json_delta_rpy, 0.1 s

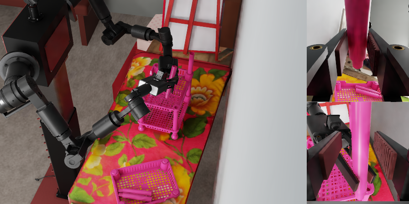R 546 27 461, 24 86 -45, 96 -27 1, 43. L 546 11 400, 26 -96 9, -94 -23 23, 23. Camera 875 -1471 1961, -18 65 -74, 96 26 0

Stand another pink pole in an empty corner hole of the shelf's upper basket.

{"right": {"position": {"x": -4.3, "y": -16.5, "z": -10.0}, "rotation": {"roll": -1.7, "pitch": 2.3, "yaw": -1.7}, "grip": 0.57}, "left": {"position": {"x": -4.0, "y": 9.9, "z": 3.5}, "rotation": {"roll": 0.0, "pitch": -0.2, "yaw": -0.1}, "grip": 0.00}}
